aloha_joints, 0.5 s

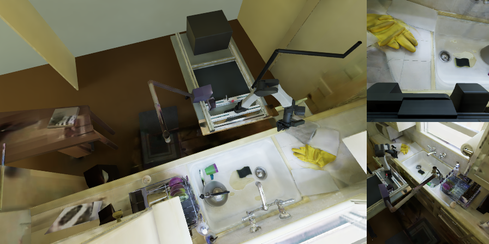R joints 54 97 60 -30 39 43, 266 230 74, 69 -12 -72, -1 -99 15, 40. Camera 452 -618 1313, -36 12 -93, 31 95 0
[0.950, 1.692, 1.052, -0.531, 0.674, 0.752, 0.54]

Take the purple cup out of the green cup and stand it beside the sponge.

[0.553, 1.736, 1.022, -0.578, 0.985, 1.132, 0.57]
